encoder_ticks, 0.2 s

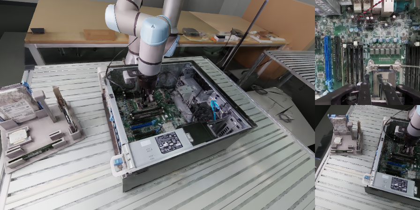R joints 55 -95 140 -135 -90 -124, 358 -84 57, 0 1 -100, -100 1 0, 16. Camera 727 -264 500, -57 38 -73, 39 91 18
2675,968,3638,509,1027,636,16

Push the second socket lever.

2675,977,3643,496,1027,636,16
